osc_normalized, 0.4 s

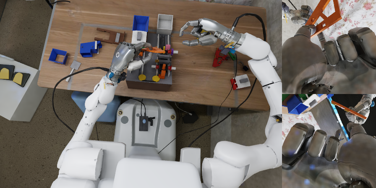R 474 -93 403, -35 82 -45, -90 -43 -8, 20, tips -59 -146 235, -56 -174 235, -29 -143 139, -8 -144 134, 11 -149 126. L 423 23 383, 43 -85 -29, 79 20 58, 4, tips -57 160 216, -58 172 217, -33 153 124, -12 156 120, 8 161 112. Camera 107 43 1037, 20 2 -98, 8 -100 0

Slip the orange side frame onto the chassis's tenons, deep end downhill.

[-0.080, -0.041, -0.018, 0.214, -0.230, -0.239, 0.52, 0.000, 0.000, 0.000, 0.000, 0.000, 0.000, 0.000, 0.000, 0.000, 0.000, 0.000, 0.000, 0.000, 0.000, 0.000, 0.000, 0.000, 0.000, 0.000, 0.000, 0.000, 1.00, 0.000, 0.000, 0.000, 0.000, 0.000, 0.000, 0.000, 0.000, 0.000, 0.000, 0.000, 0.000, 0.000, 0.000, 0.000]
